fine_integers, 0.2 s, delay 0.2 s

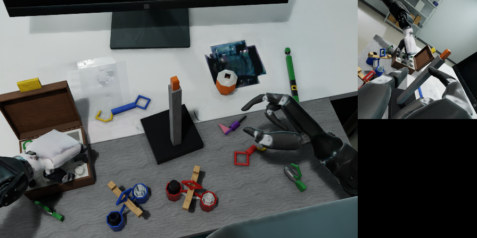R 406 -106 261, 15 99 -9, 81 -7 59, 29, tips 3 88 173, 5 141 185, -7 91 119, -27 92 121, -46 95 119. L 461 237 58, -17 -19 -97, 73 -68 1, 33, tips 14 101 164, 16 158 170, 22 103 108, 41 105 108, 58 110 104. Camera 107 80 868, 47 -10 -88, -20 -98 0
40590,-10550,26087,-10338,-17080,-16846,2900,294,8810,17292,475,14057,18545,-738,9085,11925,-2746,9206,12124,-4580,9500,11931,46141,23656,5801,27587,12019,-3572,3328,1368,10107,16428,1601,15834,17039,2173,10272,10791,4123,10511,10823,5793,10967,10448

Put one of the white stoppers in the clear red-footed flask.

40442,-10633,25996,-10362,-17019,-16831,3415,296,8884,17272,476,14033,18541,-738,9085,11925,-2746,9206,12124,-4580,9500,11931,46192,23647,5489,27524,12141,-3531,710,1368,10623,16299,1598,14842,16917,2173,10272,10791,4123,10511,10823,5793,10966,10447
